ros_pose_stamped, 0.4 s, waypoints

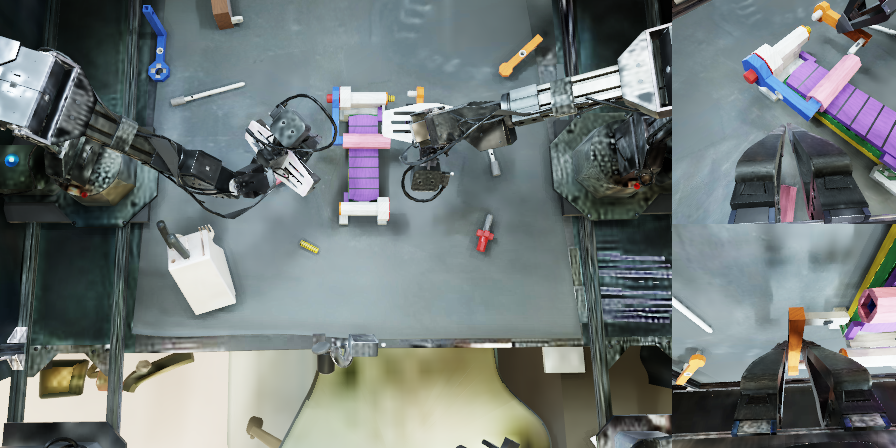R 87 -121 69, 41 -1 -91, 4 100 1, 11. L 47 71 66, 54 -61 -58, -73 -68 3, 0. Camera -291 28 1039, 18 1 -98, -1 -100 -1
right_pose: {position: {x: 0.0867, y: -0.1207, z: 0.0686}, orientation: {x: 0.018, y: 0.978, z: 0.000, w: 0.210}}
right_gripper: {position: 0.0112}
left_pose: {position: {x: 0.0470, y: 0.0706, z: 0.0660}, orientation: {x: 0.816, y: -0.350, z: 0.417, w: 0.196}}
left_gripper: {position: 0.0000}

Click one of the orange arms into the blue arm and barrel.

right_pose: {position: {x: 0.0835, y: -0.1190, z: 0.0674}, orientation: {x: 0.013, y: 0.977, z: -0.005, w: 0.211}}
right_gripper: {position: 0.0000}
left_pose: {position: {x: 0.0470, y: 0.0705, z: 0.0661}, orientation: {x: 0.816, y: -0.350, z: 0.417, w: 0.196}}
